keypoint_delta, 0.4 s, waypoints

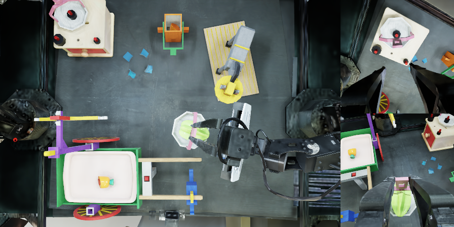R 48 550 -25, -85 50 16, 19 1 98, 18. L -288 560 291, -5 100 7, 89 2 46, 36. Camera 852, -1 100 3, 100 1 0

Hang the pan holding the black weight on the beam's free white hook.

R500500500502500513497499487 L497496507501498514494500507
